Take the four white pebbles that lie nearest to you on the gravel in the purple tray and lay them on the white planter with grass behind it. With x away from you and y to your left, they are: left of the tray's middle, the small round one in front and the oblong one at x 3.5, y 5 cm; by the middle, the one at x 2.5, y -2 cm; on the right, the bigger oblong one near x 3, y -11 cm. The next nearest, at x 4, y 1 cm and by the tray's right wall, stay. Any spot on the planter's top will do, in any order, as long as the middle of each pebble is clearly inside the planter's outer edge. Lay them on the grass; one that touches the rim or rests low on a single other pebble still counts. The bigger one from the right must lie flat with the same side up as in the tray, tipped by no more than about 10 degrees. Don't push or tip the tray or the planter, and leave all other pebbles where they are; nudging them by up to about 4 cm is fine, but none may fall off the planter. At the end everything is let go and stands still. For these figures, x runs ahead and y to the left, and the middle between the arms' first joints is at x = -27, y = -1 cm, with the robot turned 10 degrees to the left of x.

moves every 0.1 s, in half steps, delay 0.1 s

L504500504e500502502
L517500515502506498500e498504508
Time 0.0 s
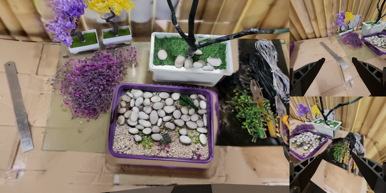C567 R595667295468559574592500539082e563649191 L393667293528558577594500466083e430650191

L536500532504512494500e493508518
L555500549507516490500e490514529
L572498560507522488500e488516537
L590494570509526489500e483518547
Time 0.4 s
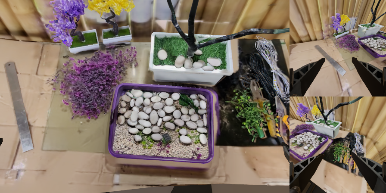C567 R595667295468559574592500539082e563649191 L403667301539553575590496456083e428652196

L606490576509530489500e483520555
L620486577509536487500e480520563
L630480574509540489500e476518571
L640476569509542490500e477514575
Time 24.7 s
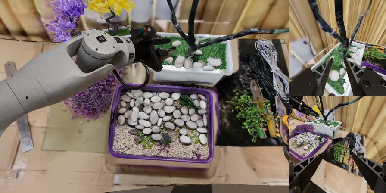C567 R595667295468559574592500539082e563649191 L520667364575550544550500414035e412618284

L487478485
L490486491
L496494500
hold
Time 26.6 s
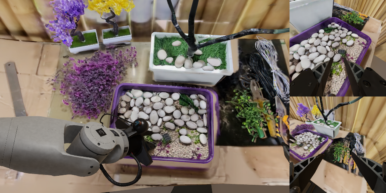C567 R595667295468559574592500539082e563649191 L506694301554579529559489420035e400605280

hold
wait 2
L504510502
L508520504
L510526505
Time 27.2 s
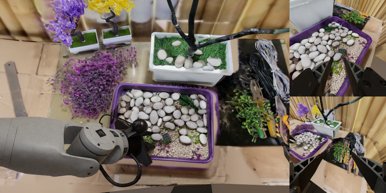C567 R595667295468559574592500539082e563649191 L506695302554579529560489420035e401606281

L510526503
L508518500
L508516498
L508516500
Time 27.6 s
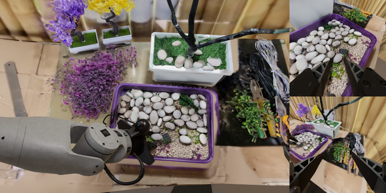C567 R595667295468559574592500539082e563649191 L508699303554579529560489420035e403608282

L506514500
L504512498
L504508498500500500494
L502504498500500500494
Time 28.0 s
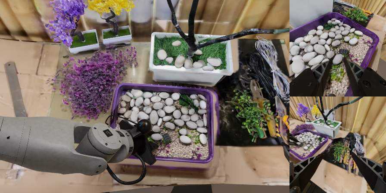C567 R595667295468559574592500539082e563649191 L509701303554579529559489420033e404609282

L500502498500500500488
L500502500500500500488
L500502498500500500488
L500502498500500500488
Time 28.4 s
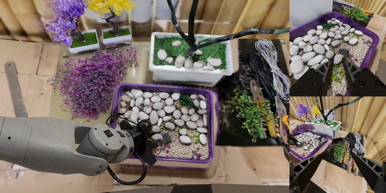C567 R595667295468559574592500539082e563649191 L509701303554579529560489420026e404609282

L500502500500500500494
L500502500500500500494
L500496498500500500494
L500490498500500500504
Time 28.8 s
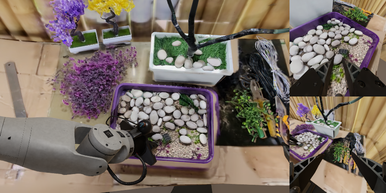C567 R595667295468559574592500539082e563649191 L509701303554579529560489420026e404609282

L500482500
L498476504
L500474506
L500474506
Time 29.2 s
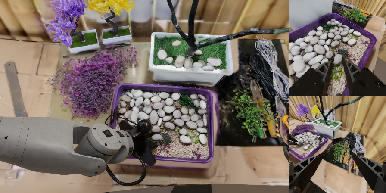C567 R595667295468559574592500539082e563649191 L509698302554579529560488420026e403608282

L500474504
L498474504
L500484504
L500492504
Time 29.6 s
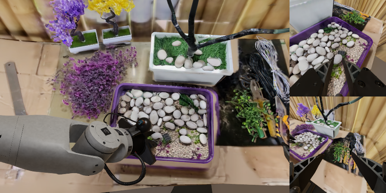C567 R595667295468559574592500539082e563649191 L508694302554579529560489420026e402606282

L500496504
L500496504
L500496502
L500496502
L502496502
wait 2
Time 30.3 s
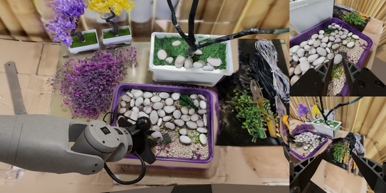C567 R595667295468559574592500539082e563649191 L508694303554579529560489421026e402606282

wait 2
L507494514502502500500e502500502
L523478557510508497500e508504504
L539456613518512493500e515508509
L541438657522512495500e521512513
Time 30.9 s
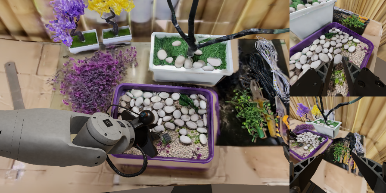C567 R595667295468559574592500539082e563649191 L513689314557576531555493416026e404606283

L529420680522510497500e527516514
L509412685516502499500e527518514
L484414671508494498500e527516512
L470424640500490496500e523516509
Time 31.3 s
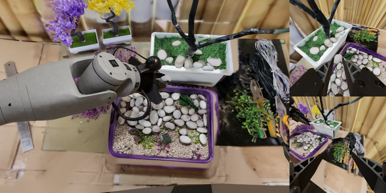C567 R595667295468559574592500539082e563649191 L515672349559572537551503414026e408608285

L464444604496490498500e518512507
L474470561496492498500e514510505
L491490523e506506502
hold
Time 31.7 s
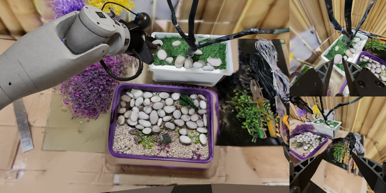C567 R595667295468559574592500539082e563649191 L509664364558572539556501417026e411610286

L502504498
L502504498
L500504498
hold
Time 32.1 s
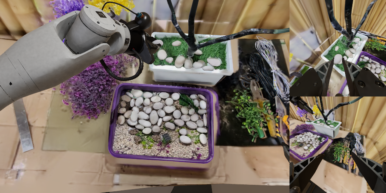C567 R595667295468559574592500539082e563649191 L509664363558572539555500417026e411610286

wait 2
L504510508
L509518515
L513522517
L515522515
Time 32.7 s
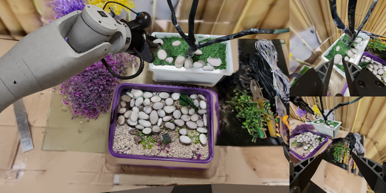C567 R595667295468559574592500539082e563649191 L510667366558572539556500417026e413611287

L513522517
L513522515
L513522515
L513524515
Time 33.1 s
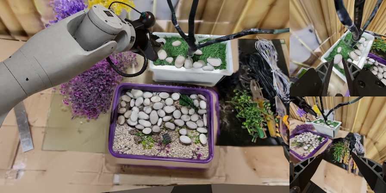C567 R595667295468559574592500539082e563649191 L513671370558572539556500417026e418612289

L513524515
L511524515
L513524513
L511526513
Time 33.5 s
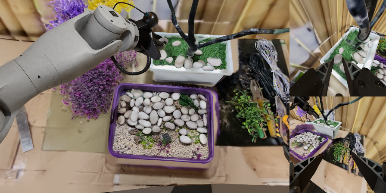C567 R595667295468559574592500539082e563649191 L515675373558572539556500417026e423613291

L511526511
L511526511
L510524509
L508520504
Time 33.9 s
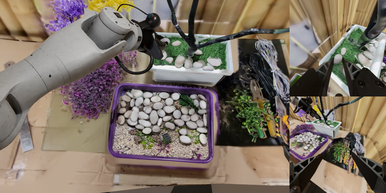C567 R595667295468559574592500539082e563649191 L517680375558572539556500417026e427614292

L506514502
L504510498
L502506498500502500514
L502504498500500500510
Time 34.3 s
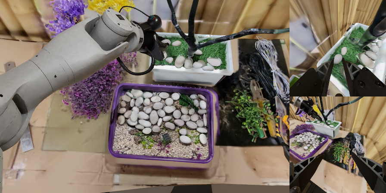C567 R595667295468559574592500539082e563649191 L517682376558572538555500417029e429615292

L502502500500500500506
hold
hold
hold
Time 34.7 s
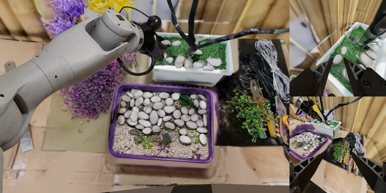C567 R595667295468559574592500539082e563649191 L517682376558572538555500417036e429615292

L498492498
L498486498
L494478496
L490474493
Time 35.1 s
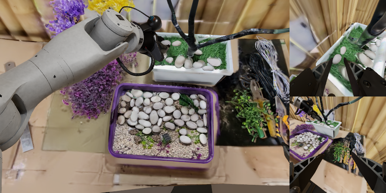C567 R595667295468559574592500539082e563649191 L517681375558572538555500417036e427615292

L490472491
L489474491
L491474489
L489474489
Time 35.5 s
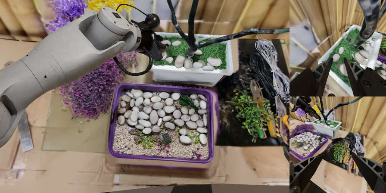C567 R595667295468559574592500539082e563649191 L515676372558572538555500417036e423613291

L489474487
L489476487
L489476487
L489476487
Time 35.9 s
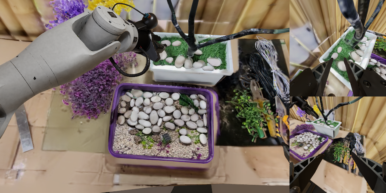C567 R595667295468559574592500539082e563649191 L513672369558572538555500417036e418612289

L487476487
L487478485
L489478485e478480495
L489476485e478478497
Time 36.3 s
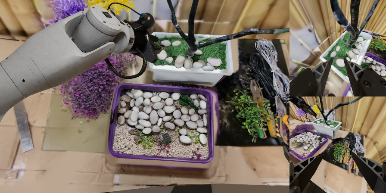C567 R595667295468559574592500539082e563649191 L511668366558572538555499417036e414611288

L487476487
L487478487
L492486492
L496492500
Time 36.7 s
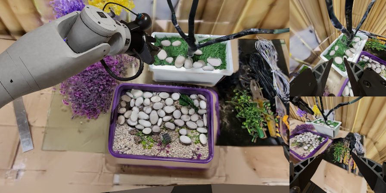C567 R595667295468559574592500539082e563649191 L509665363558572538555500417036e411609287

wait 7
L506502496500502500500e502500500
L525506485500510498500e510502505
L550514471500520496500e519502509
L567524454498530494500e529502516
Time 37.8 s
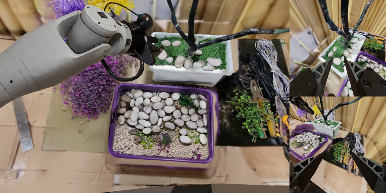C567 R595667295468559574592500539082e563649191 L514665361562571534549499413036e413608288

L578532437498540496500e537502518
L581538421498548498500e545504519
L580544405498554498500e551504521
L567552392498560502500e553502519
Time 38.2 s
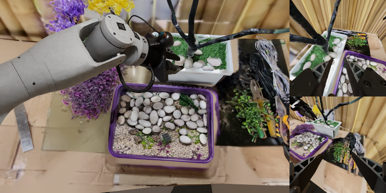C567 R595667295468559574592500539082e563649191 L530672345572568511517497402036e421609291

L547558381498564508500e555500517
L527558379497564510500e555500515
L507560384495564514500e553500513
L484558395495560518500e551500511
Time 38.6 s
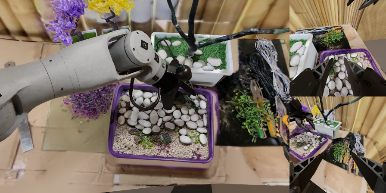C567 R595667295468559574592500539082e563649191 L536683320564573475471493405036e431609294

L473550412497554518500e546498509
L466542432499544516500e536498506
L469530454499532514500e528498504
L479518475500520508500e518498503
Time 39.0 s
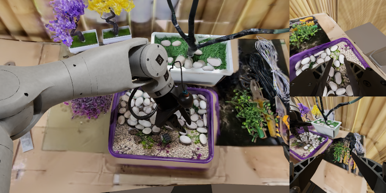C567 R595667295468559574592500539082e563649191 L530691305545578456443487419036e438609296

L492508492500508504500e510500501
L496504500
hold
hold
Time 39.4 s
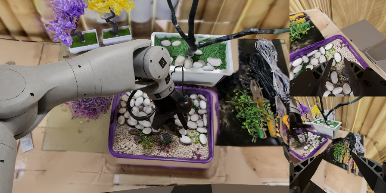C567 R595667295468559574592500539082e563649191 L529692304542579455441486421036e440609296

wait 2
L504510494
L507520490
L507524488
L505526488
